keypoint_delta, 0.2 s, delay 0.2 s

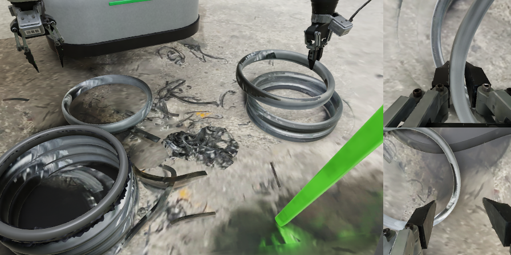R -346 362 602, 3 100 -4, -88 0 -48, 55. L 369 413 717, 10 98 -17, -81 -2 -59, 16. Camera 530, 1 68 73, 100 -2 0

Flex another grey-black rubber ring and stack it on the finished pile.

R500500500505500502497500498 L538500498512501510486500491
